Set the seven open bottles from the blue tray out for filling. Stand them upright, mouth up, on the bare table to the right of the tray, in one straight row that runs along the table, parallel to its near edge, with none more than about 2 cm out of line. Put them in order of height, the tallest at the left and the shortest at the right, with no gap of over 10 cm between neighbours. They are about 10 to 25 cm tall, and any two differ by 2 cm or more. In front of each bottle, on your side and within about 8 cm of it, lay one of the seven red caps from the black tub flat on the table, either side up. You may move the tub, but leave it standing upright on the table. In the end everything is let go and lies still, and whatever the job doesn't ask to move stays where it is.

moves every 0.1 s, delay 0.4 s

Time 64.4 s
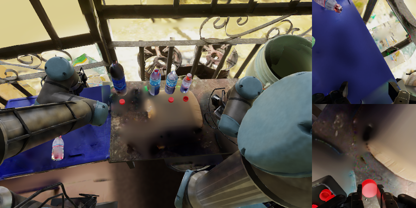C562 R583688342508598520428492569029 L415684359484595525523479595074

R382511526499468498490 L403514499497448518500
R383516524500468498490 L420518498498459516500
R391523524500471499490 L445516497499474511500
R400529525500473499490 L464514497500484507500
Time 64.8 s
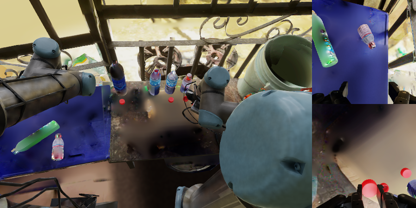C562 R555687350504598520412494547029 L386683360465594501466487593074

R421538528501479499490 L479509498500492504500
R439545530501484499490 L489506499500496502500
R460547528501490499490 L494503500
R475546525500494500490 L497501500
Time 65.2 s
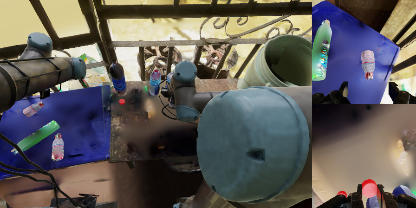C562 R528690357500598520403496523029 L366687360455588484436481575074

R486536518
R493526512
R496516507
R497509504
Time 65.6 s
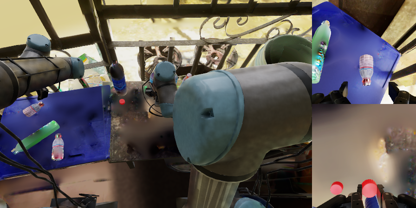C562 R512700364498598521400496508029 L362689360454587482433480572074

R498505503
R498503502
R499501502
hold
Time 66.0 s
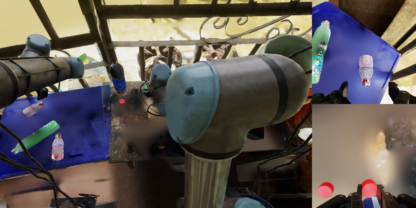C562 R510707367498598520400496506029 L362689360454587482433480571074

hold
hold
hold
hold
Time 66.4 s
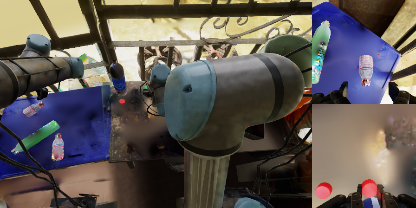C562 R509708368498598520400496506029 L362689360454587482433480571074

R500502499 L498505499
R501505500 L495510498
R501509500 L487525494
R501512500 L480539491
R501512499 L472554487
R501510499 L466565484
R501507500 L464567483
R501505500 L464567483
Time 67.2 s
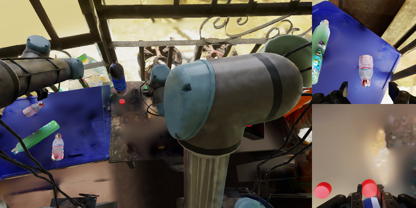C562 R509709368497598520400496506029 L361691359454587482433479571074

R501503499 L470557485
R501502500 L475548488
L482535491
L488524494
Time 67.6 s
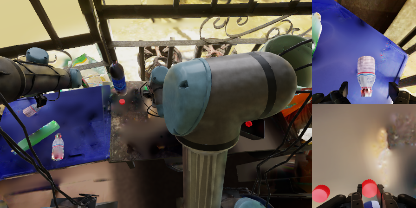C562 R509711368497598521400496506029 L353705356454587482433479571074

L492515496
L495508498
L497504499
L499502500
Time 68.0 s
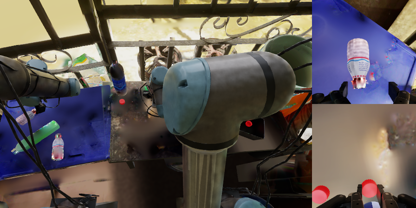C562 R509712368497598520400496506029 L347717353454587482433480571074

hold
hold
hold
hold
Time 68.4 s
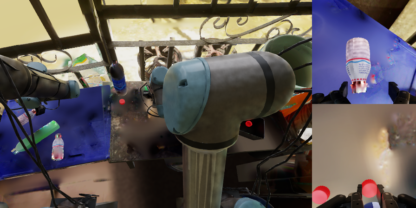C562 R510712368497598520400496506029 L346720353454587482433480571074

hold
R500500500500500500517 L499500498
R500500500500500500517 L498500496500499501500
R500500500500500500517 L496500490499498501500
R500500500500500500517 L494500484498497502500
R500500500500500500517 L491501478498496502500
L489501473497495502500
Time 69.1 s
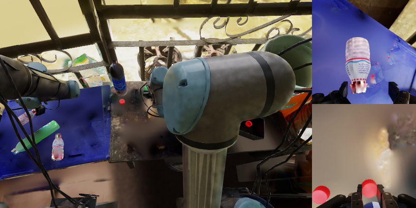C562 R510712368497598520400496506029 L345720353454587482433479571074

L489500473498495502500
L489500473498495502500
L491500478498496502500
L493500482498497502500
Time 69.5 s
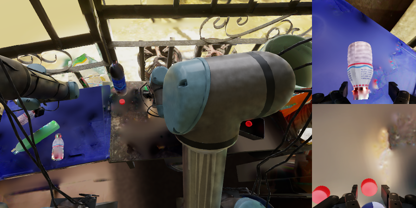C562 R510712368497598520400496506045 L344720350453586480432479570074

L496499488
L498499492
L499499495
L499499497
